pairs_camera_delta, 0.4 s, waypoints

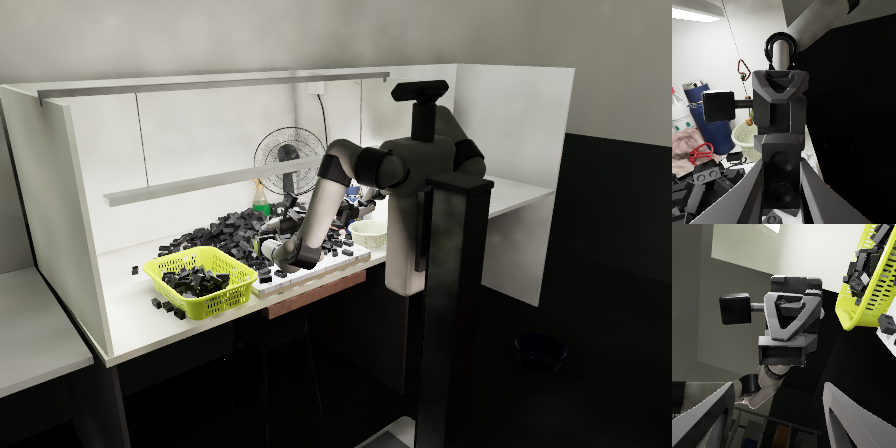R -33 -34 1767, -75 8 -66, -26 87 41, 56. L -87 -25 1717, 79 -25 56, 61 46 -64, 21. Camera 753, 0 -94 -34

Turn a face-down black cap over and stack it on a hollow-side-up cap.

R: position x=-6 y=+0 z=-4 rotation rx=-0.7 ry=+0.2 rz=-0.1 grip=+1 | L: position x=+5 y=-1 z=+1 rotation rx=-0.3 ry=+0.6 rz=+0.0 grip=-5
